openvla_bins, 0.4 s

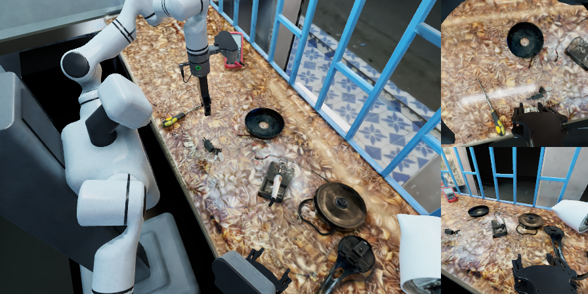R 113 253 581, 53 -12 84, 76 51 -41, 62. L -48 -127 863, 5 60 80, 28 76 -59, 40. Camera 754, 0 -60 -80

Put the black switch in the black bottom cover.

128 128 128 128 128 128 255 115 160 117 127 124 131 162
